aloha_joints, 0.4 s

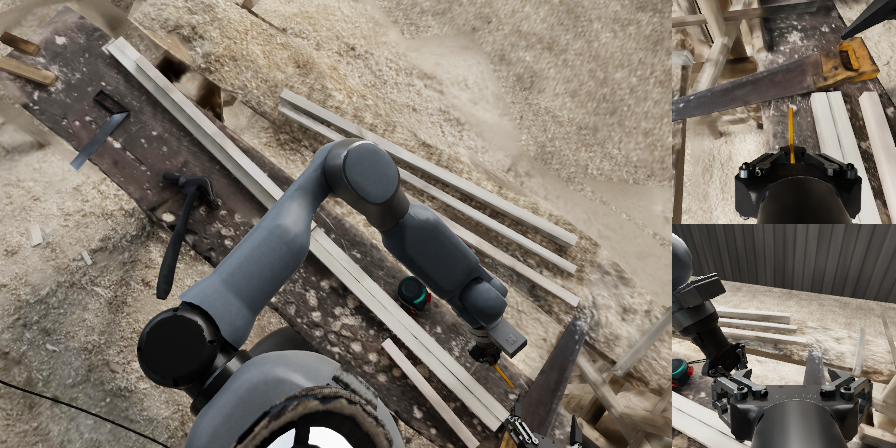R joints -117 70 70 136 26 -28 -30, 311 -328 185, 80 23 -55, 29 -96 2, 103. L joints 153 90 -88 -85 -74 26 14, 334 -240 39, -10 -49 -87, -98 20 0, 7. Camera 123 46 1211, 20 16 -97, 63 -77 0
[2.679, 1.563, -1.528, -1.481, -1.287, 0.456, 0.240, 0.07, -2.035, 1.223, 1.229, 2.375, 0.456, -0.485, -0.529, 1.00]

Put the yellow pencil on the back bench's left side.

[2.578, 1.416, -1.584, -1.661, -1.381, 0.539, 0.172, 0.00, -2.035, 1.223, 1.229, 2.375, 0.456, -0.485, -0.529, 1.00]
